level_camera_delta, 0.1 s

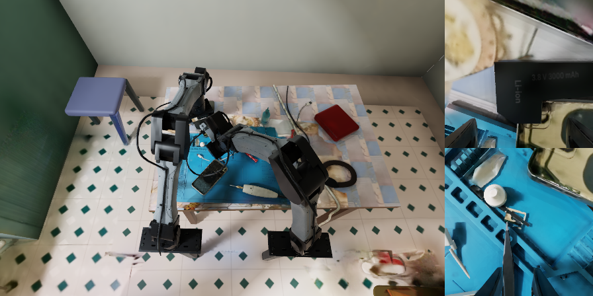R -30 816 441, -28 90 33, 75 -1 66, 22. L -102 807 571, -3 100 8, 92 0 38, 67. Camera 865, 0 88 47, 100 1 0

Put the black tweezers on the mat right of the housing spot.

R497504496499497499500 L499509493495499501499
